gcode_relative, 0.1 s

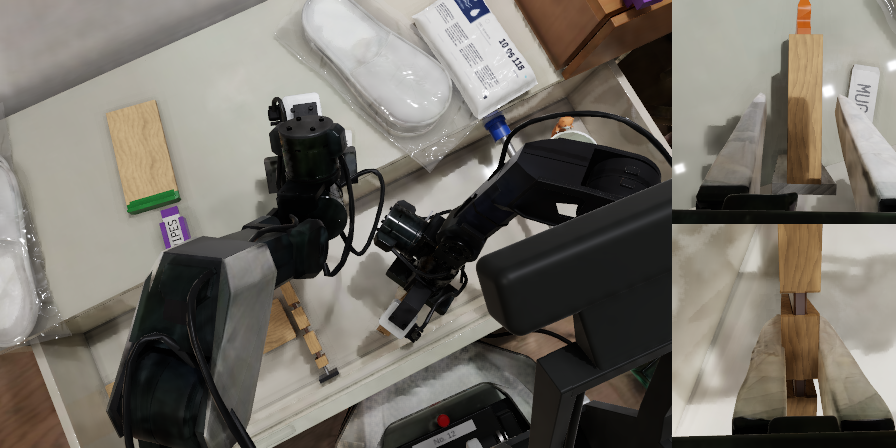R 243 -6 -125, -18 29 -94, 86 51 -1, 18. L 483 63 62, 62 -16 -77, -26 -97 0, 43. Camera 251 119 762, 17 -7 -98, -40 -92 0

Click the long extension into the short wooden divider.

T1 G91 G1 X0.0 Y0.0 Z0.0 A0.0 B0.0 C0.0 S0.0
T2 G91 G1 X1.0 Y-0.3 Z-2.8 A0.0 B0.0 C0.0 S44.0
